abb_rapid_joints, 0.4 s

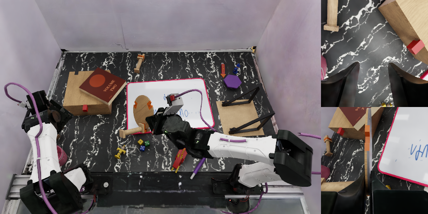R joints 68 76 42 17 30 42, 215 50 196, 77 57 -27, 39 -77 -51, 5. L joints 26 58 45 -42 -2 -30, 230 403 136, 51 28 -81, 76 -59 27, 47. Camera -168 12 930, 51 -1 -86, 0 -100 1
T_ROB_R: MoveAbsJ [68.2,76.3,41.6,16.9,29.7,41.6], vmax, fine, tool0;
T_ROB_R: g_MoveTo 4.9;
T_ROB_L: MoveAbsJ [25.7,57.8,45.2,-41.6,-2.0,-30.3], vmax, fine, tool0;
T_ROB_L: g_MoveTo 47.4;

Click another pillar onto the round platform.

T_ROB_R: MoveAbsJ [63.6,59.1,28.8,22.9,10.7,39.8], vmax, fine, tool0;
T_ROB_R: g_MoveTo 0.0;
T_ROB_L: MoveAbsJ [35.5,62.3,39.5,-24.9,-2.5,-9.0], vmax, fine, tool0;
T_ROB_L: g_MoveTo 48.7;
